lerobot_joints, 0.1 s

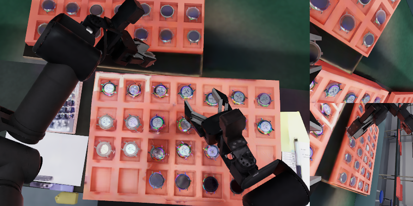R joints 9 -26 17 -137 -25 45 -5, 426 -73 174, 81 47 -36, 50 -87 -2, 73. L joints -48 25 -37 -86 12 67 -58, 545 80 146, 15 -65 -74, -83 -49 26, 42. Camera 212 23 948, 24 2 -97, 10 -99 0
{"right_j1.pos": 9.3, "right_j2.pos": -25.6, "right_j3.pos": 16.9, "right_j4.pos": -137.4, "right_j5.pos": -24.7, "right_j6.pos": 44.6, "right_j7.pos": -5.0, "right_grip.pos": 68, "left_j1.pos": -47.7, "left_j2.pos": 24.9, "left_j3.pos": -36.8, "left_j4.pos": -86.4, "left_j5.pos": 11.8, "left_j6.pos": 67.1, "left_j7.pos": -57.9, "left_grip.pos": 40}

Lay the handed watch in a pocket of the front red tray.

{"right_j1.pos": 7.5, "right_j2.pos": -25.9, "right_j3.pos": 21.8, "right_j4.pos": -133.2, "right_j5.pos": -21.9, "right_j6.pos": 38.6, "right_j7.pos": -2.0, "right_grip.pos": 67, "left_j1.pos": -44.5, "left_j2.pos": 21.6, "left_j3.pos": -33.3, "left_j4.pos": -91.4, "left_j5.pos": 13.7, "left_j6.pos": 74.9, "left_j7.pos": -54.5, "left_grip.pos": 26}
